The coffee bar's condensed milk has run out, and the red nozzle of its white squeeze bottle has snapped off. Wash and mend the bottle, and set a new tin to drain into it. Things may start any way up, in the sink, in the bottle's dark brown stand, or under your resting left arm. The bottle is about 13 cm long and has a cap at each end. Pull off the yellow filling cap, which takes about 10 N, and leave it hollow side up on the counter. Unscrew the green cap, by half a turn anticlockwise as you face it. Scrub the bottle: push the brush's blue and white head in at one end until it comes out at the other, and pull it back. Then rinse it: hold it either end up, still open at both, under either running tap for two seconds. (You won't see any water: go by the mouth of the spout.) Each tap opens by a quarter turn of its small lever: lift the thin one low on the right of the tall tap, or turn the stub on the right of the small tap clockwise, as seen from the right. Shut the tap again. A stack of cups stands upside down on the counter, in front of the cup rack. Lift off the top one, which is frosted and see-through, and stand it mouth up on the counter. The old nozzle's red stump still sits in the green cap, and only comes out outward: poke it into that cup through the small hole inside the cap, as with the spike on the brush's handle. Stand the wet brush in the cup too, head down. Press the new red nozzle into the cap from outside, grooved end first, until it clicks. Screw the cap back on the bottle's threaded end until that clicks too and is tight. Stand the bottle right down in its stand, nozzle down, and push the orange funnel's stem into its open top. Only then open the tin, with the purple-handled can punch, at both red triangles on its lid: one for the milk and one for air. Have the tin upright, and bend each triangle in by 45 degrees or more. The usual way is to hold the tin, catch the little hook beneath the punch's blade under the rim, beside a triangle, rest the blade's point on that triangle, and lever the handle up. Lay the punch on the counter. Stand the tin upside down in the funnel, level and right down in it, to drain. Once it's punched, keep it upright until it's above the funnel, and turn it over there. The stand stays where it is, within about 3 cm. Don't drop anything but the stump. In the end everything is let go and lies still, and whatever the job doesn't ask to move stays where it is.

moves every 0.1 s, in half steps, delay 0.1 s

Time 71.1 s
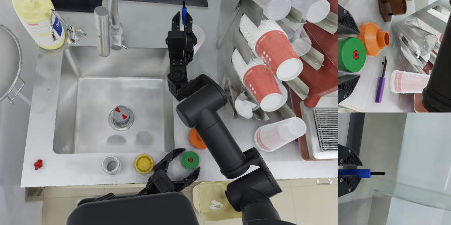C572 R533675383507512599598479495016e573673248 L547716275577520560562500421065e428681190

L500502497498500499460e494500508
L500504497500500500460e494500508
L500504497500500500460
L500504497
hold
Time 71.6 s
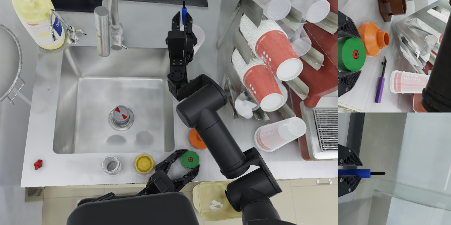C572 R533675383507512599598479495016e573673248 L547716275577520561562500421057e428681191

L500504497
L500504497
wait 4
R500472500 L504476508500502500490
R500444500 L509450519501504498490
R502396501 L513406537504504491490
R502374501 L513382549505504489490
R502356501 L516368553508504489490
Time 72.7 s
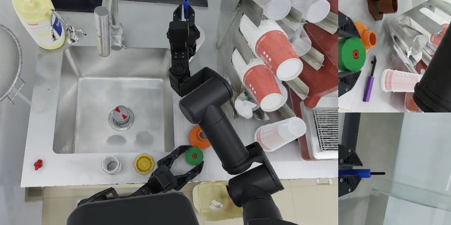C572 R533666383508514599597478496016e574671251 L549709277579519558560498420057e428682192

R499358502 L516368553508504489490
R479378502504494481490 L500388557514504498490
R463396503504488461490 L484406563522504507490e483504574
R434430502500478428490 L453442575538504523490e451494588
R417448502500470406490 L429472580548504535490
